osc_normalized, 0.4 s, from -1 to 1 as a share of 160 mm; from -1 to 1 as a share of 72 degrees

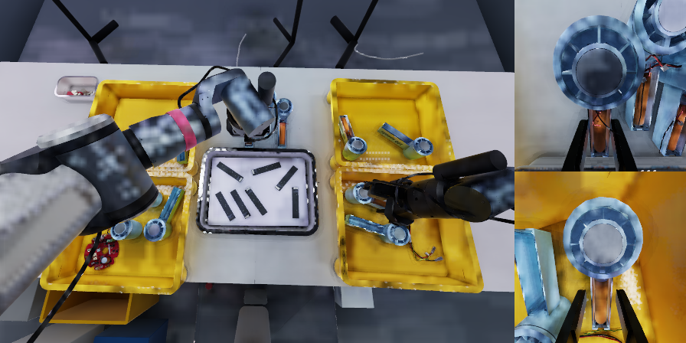R 226 -369 30, 5 17 -98, 95 -30 0, 38. L 446 25 34, 26 1 -97, 1 -100 -1, 26. Camera 137 -11 622, 28 1 -96, 3 -100 0

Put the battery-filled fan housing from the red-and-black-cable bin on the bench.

[0.008, 0.006, -0.001, 0.004, -0.005, 0.002, 1.00, 0.011, 0.000, -0.015, 0.000, 0.000, 0.000, 1.00]
